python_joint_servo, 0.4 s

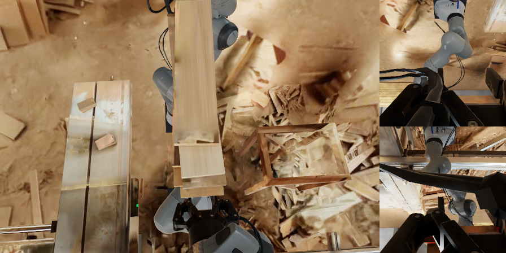R joints 41 -74 -12 -93 29 50 -29, -66 -251 735, -1 68 -73, -100 -1 0, 56. L joints -43 -74 13 -91 -28 48 31, -67 270 737, 0 -69 -73, 100 -1 0, 56. Camera -33 322 1355, -2 -35 -94, -100 7 0
right.servo_j([0.711, -1.288, -0.215, -1.631, 0.515, 0.873, -0.515])
right.gripper.move(0.056)
left.servo_j([-0.743, -1.290, 0.235, -1.590, -0.497, 0.844, 0.535])
left.gripper.move(0.056)

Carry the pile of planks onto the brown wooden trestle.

right.servo_j([0.695, -1.294, -0.197, -1.622, 0.558, 0.886, -0.481])
left.servo_j([-0.725, -1.293, 0.212, -1.588, -0.537, 0.855, 0.501])
